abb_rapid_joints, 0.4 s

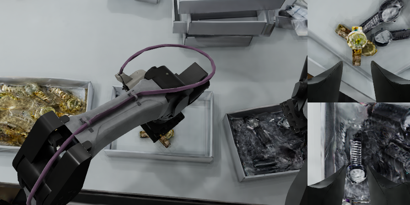R joints -13 104 70 -37 18 53, 360 -345 44, 22 -37 -90, -93 -37 -7, 34. L joints -41 112 88 -66 -18 -88, 287 3 73, 20 22 -95, 73 -68 0, 45. Camera -2 -16 861, 42 5 -91, 11 -99 0
T_ROB_R: MoveAbsJ [-13.5,104.1,69.8,-37.4,18.1,52.5], vmax, fine, tool0;
T_ROB_R: g_MoveTo 33.9;
T_ROB_L: MoveAbsJ [-41.3,111.5,88.0,-66.1,-17.6,-88.3], vmax, fine, tool0;
T_ROB_L: g_MoveTo 45.1;

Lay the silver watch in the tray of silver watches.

T_ROB_R: MoveAbsJ [-14.3,103.9,68.3,-37.3,18.9,51.9], vmax, fine, tool0;
T_ROB_R: g_MoveTo 28.5;
T_ROB_L: MoveAbsJ [-41.2,111.7,87.4,-65.7,-17.7,-88.1], vmax, fine, tool0;
T_ROB_L: g_MoveTo 44.4;
